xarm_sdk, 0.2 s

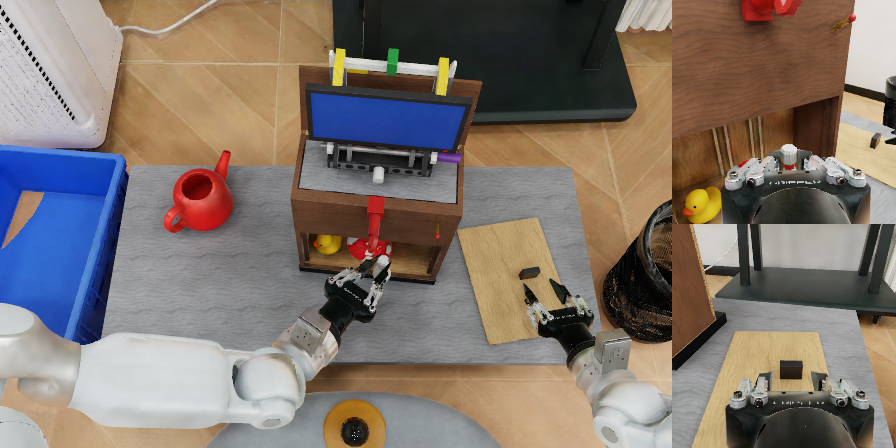R 445 -336 214, 85 14 -51, 17 -99 1, 46. L 456 -52 298, 76 -56 -34, -60 -80 -1, 20. Camera 84 27 1233, 43 0 -90, 0 -100 0
right.set_servo_cartesian([445.0, -335.9, 214.3, 179.1, -59.1, 10.5])
right.set_gripper_position(387)
left.set_servo_cartesian([455.8, -51.7, 298.3, -178.8, -70.0, -37.7])
left.set_gripper_position(167)

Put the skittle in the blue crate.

right.set_servo_cartesian([445.1, -335.9, 214.3, 179.1, -59.1, 10.5])
right.set_gripper_position(391)
left.set_servo_cartesian([443.7, -21.0, 304.8, -180.0, -70.3, -36.6])
left.set_gripper_position(0)
